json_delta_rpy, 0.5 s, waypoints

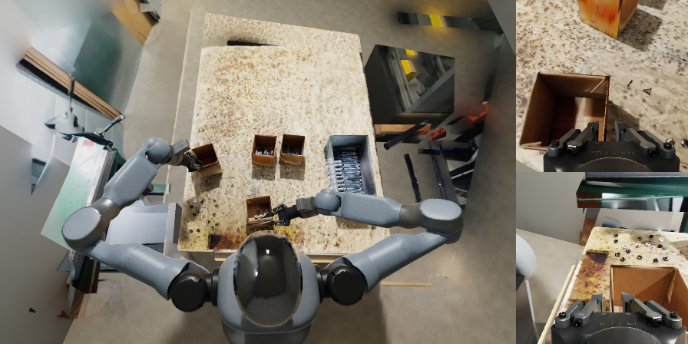R 249 -5 132, -9 80 -60, 99 11 0, 24. L 514 269 130, 15 -39 -91, -93 -37 0, 22. Camera 12 10 1281, 38 0 -93, -3 -100 -2

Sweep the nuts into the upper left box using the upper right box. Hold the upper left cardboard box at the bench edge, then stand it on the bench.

{"right": {"position": {"x": -2.6, "y": 10.9, "z": -26.5}, "rotation": {"roll": -0.5, "pitch": 0.2, "yaw": -0.3}, "grip": 0.15}, "left": {"position": {"x": 5.7, "y": -16.0, "z": -33.0}, "rotation": {"roll": 0.0, "pitch": 0.1, "yaw": -0.6}, "grip": 0.16}}
